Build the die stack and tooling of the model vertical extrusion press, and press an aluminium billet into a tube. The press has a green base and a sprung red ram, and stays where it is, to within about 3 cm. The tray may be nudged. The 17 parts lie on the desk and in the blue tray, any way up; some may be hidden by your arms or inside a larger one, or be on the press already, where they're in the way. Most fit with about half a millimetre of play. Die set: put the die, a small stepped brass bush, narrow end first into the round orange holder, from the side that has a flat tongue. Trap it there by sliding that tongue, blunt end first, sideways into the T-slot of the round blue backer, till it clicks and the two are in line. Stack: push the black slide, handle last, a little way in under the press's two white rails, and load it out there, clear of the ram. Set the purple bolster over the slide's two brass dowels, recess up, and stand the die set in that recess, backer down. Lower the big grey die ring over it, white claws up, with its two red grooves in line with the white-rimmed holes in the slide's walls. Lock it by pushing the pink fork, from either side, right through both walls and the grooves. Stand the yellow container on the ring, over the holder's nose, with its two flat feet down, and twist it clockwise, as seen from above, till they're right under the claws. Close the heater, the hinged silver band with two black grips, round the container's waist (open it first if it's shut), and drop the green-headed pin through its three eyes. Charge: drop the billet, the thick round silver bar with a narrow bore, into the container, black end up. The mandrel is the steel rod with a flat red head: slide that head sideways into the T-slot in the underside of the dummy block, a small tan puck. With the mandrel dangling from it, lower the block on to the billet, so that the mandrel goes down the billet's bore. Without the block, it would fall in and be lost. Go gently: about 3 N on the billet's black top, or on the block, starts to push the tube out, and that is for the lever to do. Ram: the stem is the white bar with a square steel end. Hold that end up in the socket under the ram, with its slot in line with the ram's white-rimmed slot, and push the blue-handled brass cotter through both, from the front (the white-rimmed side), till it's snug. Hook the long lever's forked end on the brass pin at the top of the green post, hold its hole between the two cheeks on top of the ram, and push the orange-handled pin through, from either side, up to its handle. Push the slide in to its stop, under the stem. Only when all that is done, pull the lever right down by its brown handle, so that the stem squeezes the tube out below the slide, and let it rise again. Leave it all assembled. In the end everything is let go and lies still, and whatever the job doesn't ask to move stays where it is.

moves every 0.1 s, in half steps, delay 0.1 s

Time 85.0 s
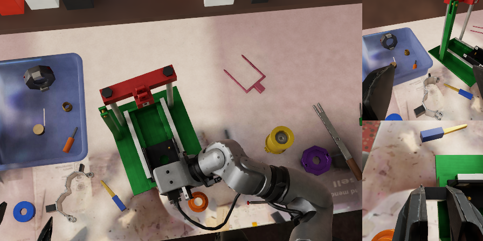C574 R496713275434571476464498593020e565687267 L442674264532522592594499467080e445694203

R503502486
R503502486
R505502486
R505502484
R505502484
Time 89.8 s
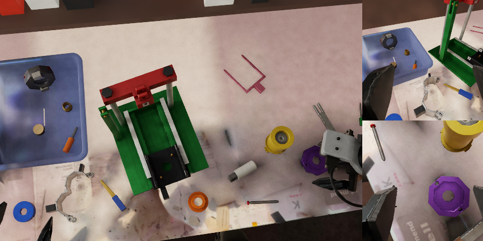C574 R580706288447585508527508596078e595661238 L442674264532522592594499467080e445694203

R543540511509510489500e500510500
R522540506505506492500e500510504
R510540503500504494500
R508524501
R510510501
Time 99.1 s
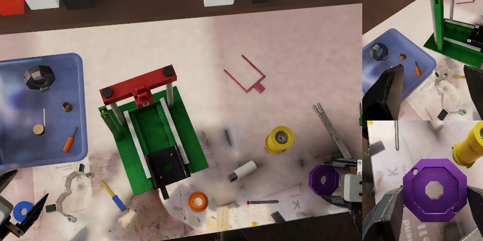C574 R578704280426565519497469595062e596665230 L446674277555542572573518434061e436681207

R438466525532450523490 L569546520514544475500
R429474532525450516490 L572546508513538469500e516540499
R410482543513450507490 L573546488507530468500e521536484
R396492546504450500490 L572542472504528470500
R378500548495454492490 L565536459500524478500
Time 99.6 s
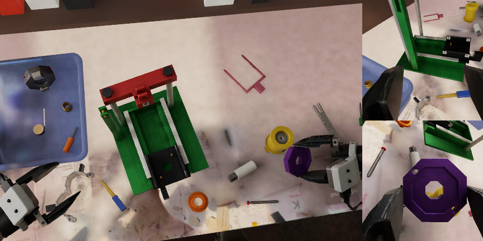C574 R562696289416554503470449581062e592671244 L458684278577525558558509419061e438687207

R374508546487460483490 L560530453497522486500
R369510538482470470490 L546520457497518492500
R367504533481478462490 L537512465498514494500
R366504515480494454490e441454565 L522502480500510496500e501490482
R363504501478506452490e437448557 L513498491502506498500e497486488
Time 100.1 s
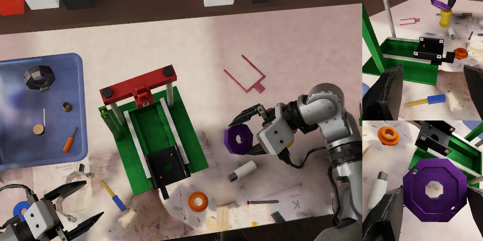C574 R529695300429566475441465573062e578669265 L469691269586519547548499413061e443692202

R378512472478526448490 L506492498
R381516454478538450490 L502490502
R404516448483542457490 L502492500
R414516449485538465490 L502494500
R443520463490532473490 L502494500
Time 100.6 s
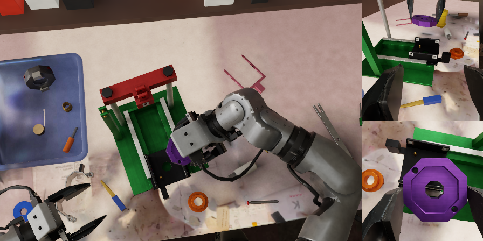C574 R504698291449583477454495589062e566661274 L469691268587518546547499412061e443690200

R456522472496524480490 L502494500e494486494
R477522488499514488490 L502492500e493484493
R484520495502504496490 L502492500
R492508503 L502490500
R494500504 L500492500
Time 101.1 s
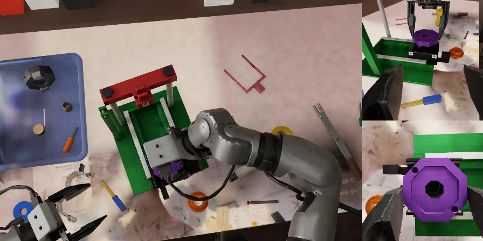C574 R500705287455587479465504593062e559661276 L469691268587519546547499412061e442688200

R492490503506498502490 L500492500
R492488503506498502490 L500492500
R492488503506498502490 L502492500
R492488503506496502490 L502492500
R492488503506496502490 L502492500
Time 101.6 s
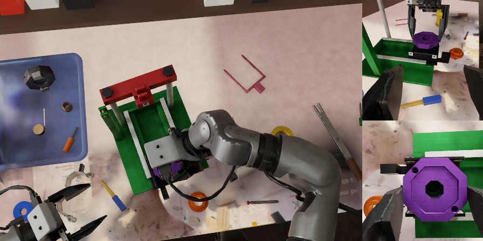C574 R499705287454587480465503594062e559662276 L469691268587518546547499412061e442688200

R492488503 L500494500
R492488501 L500494500
R492488501 L500494500
R492488501 L500494500
R492486503 L500494500
R492488503 L500494500
R492488503 L502496500
R492488503
R492488503
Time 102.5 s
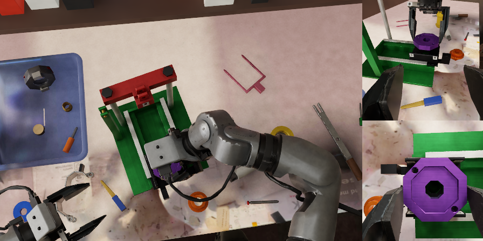C574 R499705287454586479464503593062e559662276 L469690268587518546547500412061e442688200

R492488503
R492488503
R492488503
R492488503
R494490502
R496494502
R498496502
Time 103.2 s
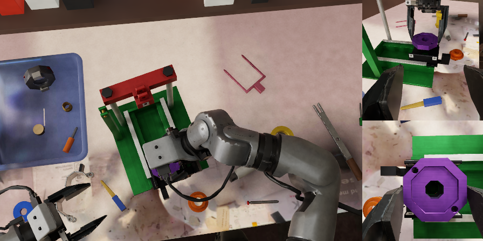C574 R499704287454586480463502593062e559661276 L469690268587518546547501412061e442688200

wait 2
R500502502500500498490
R500506502
R502508500
R504510500
R504512500
R504514500498502498490
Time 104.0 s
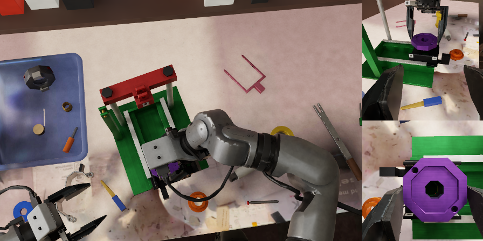C574 R498705287454587480463501593062e558662276 L469690268587518546547501412061e442688200

R504514500
R504512500
R504512500
R502508500
R502508500
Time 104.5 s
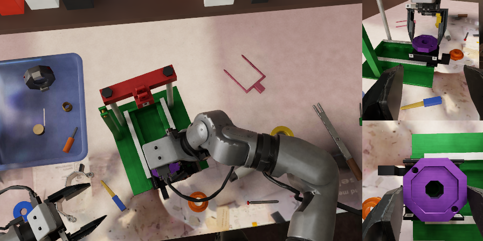C574 R499706287454587480463502593062e559662276 L469690268587518546547500412061e442688200

R502506500
R502506500
R502506498
R502506498
R504506498
R504506500
R504506500
R504504500
R502504498
R504504498
R504504500
R504504500
R504504500
R502504500
R504504500
R502504500
R502504498
R502504500
R504504498
R504504498
R502504498
R504504500
R504504500
R504504500
R502504500
R502504500
R504506500498502496490
R506510498
R506510500
R504506500
R504506500
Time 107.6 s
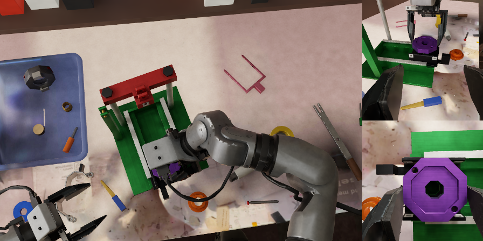C574 R499707288455587480464503593062e558663276 L469690268587518546547500412061e442688200

R502504500
R504504500
R504504500
R502504500
R502504500
R502504500
R502504500
R502504500
R502504500
R502504498
R502504498
R502504498
R502504500
R502506500
R502506500
R500506498
R500506498
R500506498
R500506498
R500506498
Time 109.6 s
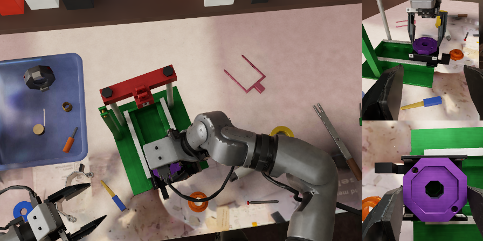C574 R499708288456587480464503593062e558663276 L469690268587518546547500412061e442688200

R500510500
R500512500
R500514500
R502512500
R502512498
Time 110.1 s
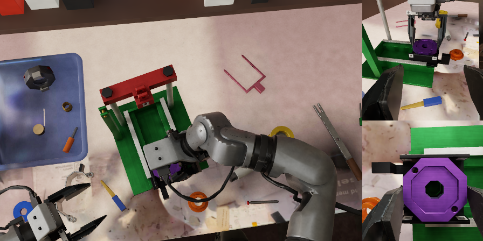C574 R499710288456587480464503593062e558664276 L469690268587518546547500412061e442688200

R500512498
R500512498
R500512500
R502510500
R502510500
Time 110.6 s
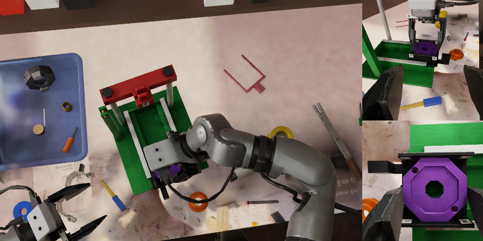C574 R499712287456587480464503593062e558665276 L469690268587518546547500412061e442688200

R502510498
R502510498
R502510498
R502510498
R502510498
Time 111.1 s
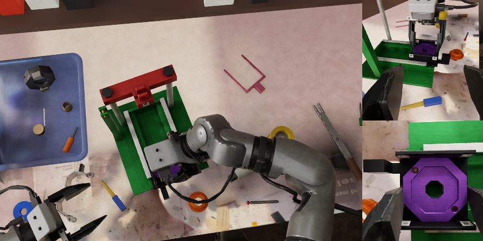C574 R499713288455587480464503593062e558666276 L469690268587518546547500412061e442688200

R502510498
R502508498
R502506498
R502506498
R502506498
R502506498
R502506498
R502506498
R502504498
R502504496
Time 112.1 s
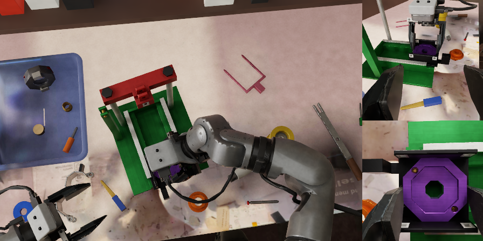C574 R499714288455587480464503593062e558666276 L469690268587518546547500412061e442688200

R502504498
R502504498
R502506498
R502504498
R502504498
R500502498
R500502498500500500514
R500502498500500500514
R500502498500500498512
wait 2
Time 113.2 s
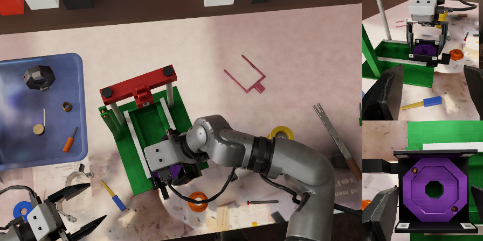C574 R499714288455587480464503593074e558666276 L469690268587518546547500412061e442688200

hold
hold
hold
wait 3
R504496500 L493506515496494496500
R506492502 L483510531491488493500
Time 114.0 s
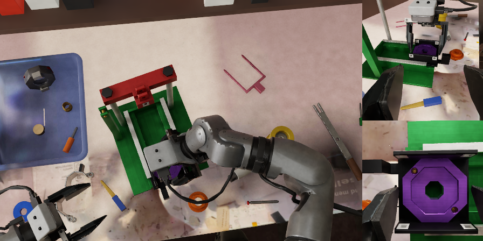C574 R499714288456587481464503593074e558666276 L469690269587517547547501412061e441688201

R508480503 L472520554481480486483
R510470503 L464526569475474484483
R512458505 L455530587465466483490
R512452505 L450532596455462484500
R506466502 L446530600448460494500
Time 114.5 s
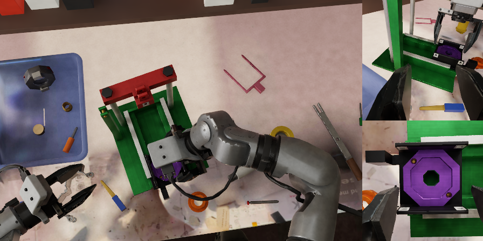C574 R502708290457588482465502594074e560663276 L461694286578520560563482424044e438686212

R500482498 L446532598444458502500
R496492496 L447534588443458513500
R496492498 L447538580444456522500
R496492500 L451540566445458532500
R496492500 L451544558447460538500
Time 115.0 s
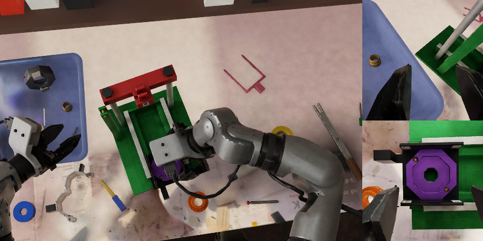C574 R502707289457588482464502593074e560662276 L451697308554549569584470456044e435677232

R496494500 L450550546448462544500
R496494500 L448552542452464546500
R496494500 L455552533458468543500
R496494500 L456546529465472541500
R496494500 L462550523475478532500
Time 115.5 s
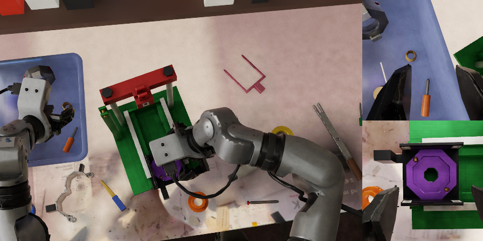C574 R502707289457588481464502593074e560662276 L444705318521579558598487482044e441671251

R498494500 L470550524484484525500
R498496500 L480544520493492515500
L490528523499496510500
L493508517504500506500
L497498512
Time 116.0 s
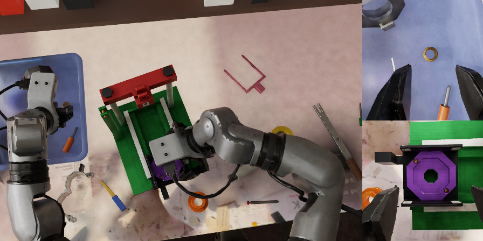C574 R502706289456588481464502593074e561662276 L440715321510585552599495490044e446672257

L495492508
L496492506
L496490506
L496490506
L496490506
L496492506
L498490506
L496490506
L498490506
L498490506
L496490506
L497496508
L497502510
L497504512
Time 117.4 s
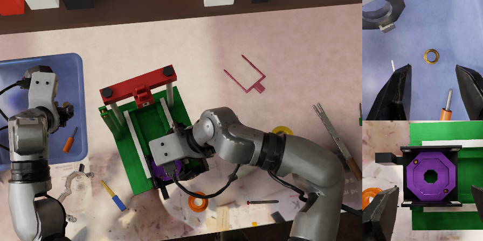C574 R502706289456588481464502593074e561661276 L440716322509585553599496490044e446672257

L501504512
L501504510
L501502510
L501502512
L501500512
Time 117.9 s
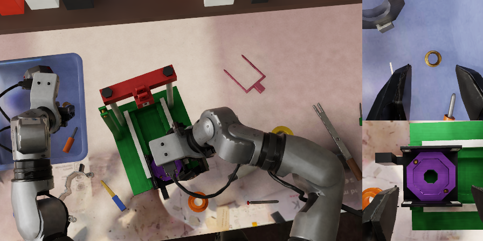C574 R502706289456588481464502593074e561661276 L440718322509584553599496490044e447673258

L501500510
L499498510
L501500510
L501502510
L501500510
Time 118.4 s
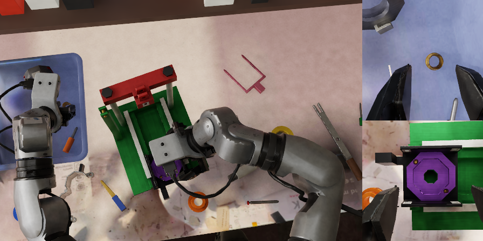C574 R502706289456588481464502593074e561661276 L440720323509584553599496490044e448674258

L501500510
L501500510
L501498510
L501498510
L501498510500502502500
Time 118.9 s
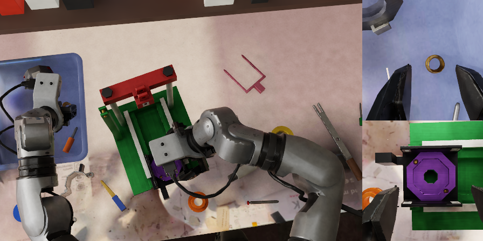C574 R502706289456588481464502593074e561661276 L440722324509584553599496490044e448674259

L501496508
L499492508
L501488510
L501488508
L501488508
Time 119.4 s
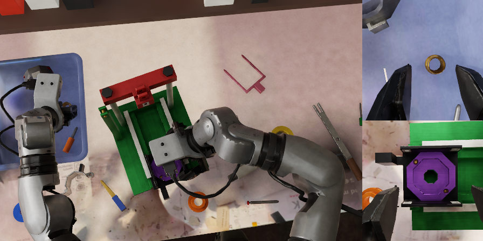C574 R502706289456588481464502593074e561661276 L440723324510585552599495491044e449674260

L501486510504502504500
L501488508
L501488508
L503488508
L501488508
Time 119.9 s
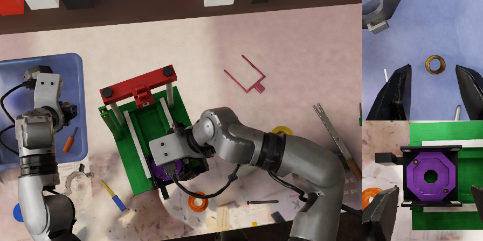C574 R502706289456588481464502593074e561661276 L440723324509585552599495490044e449674260

L501488508
L501488508
L501488508
L501488508
L501488508
L502490506
L500494504
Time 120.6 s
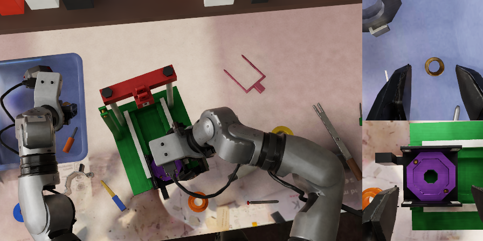C574 R502706289456588481464502593074e561661276 L440722324509584553599495490044e449674260

L500496504
L502496504
L500496504502500502460
L502494504502502502460
L504494504502502502471
L502496502500502500484
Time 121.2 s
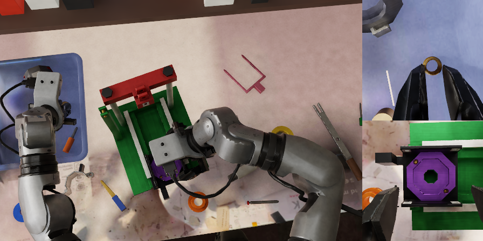C574 R502706289456588481464502593074e561661276 L440722324509584553599496490017e449674260

L502496502500502500484
L500496502500500502484
L500496504
L502496504
L502496504
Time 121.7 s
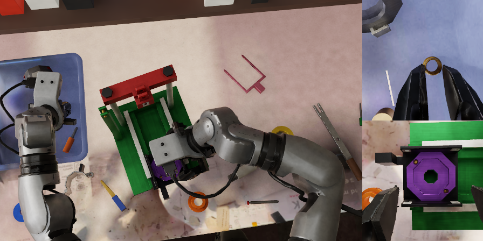C574 R502706289456588481464502593074e561661276 L440722324509585553599496490017e449674260

L502496502
L502496502
L502496502
L504496504
L504496504
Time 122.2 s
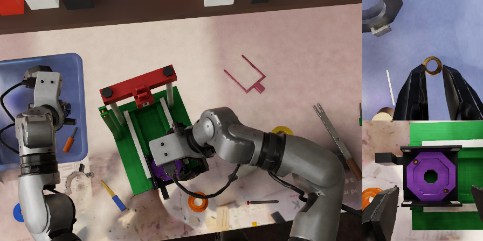C574 R502706289456588481464502593074e561661276 L440722324508585552599496490017e449674260

L502496502
L502496502
L502496502
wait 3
R506482502 L500482502
R510464505 L500466502
R516462503498502506500 L500438498504504498490
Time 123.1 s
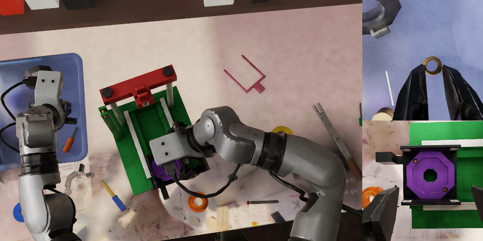C574 R503703290456588482464501593074e562661275 L441719325509584553599496490017e448672259

R520470500495502512500 L500424494504508498490
R526492496492504523485 L512402481510522495490
R527512492491506531485 L526392472517536489490
R533518487493510542491 L535380459525548486490
R537512483496514550500 L554378456528558482490
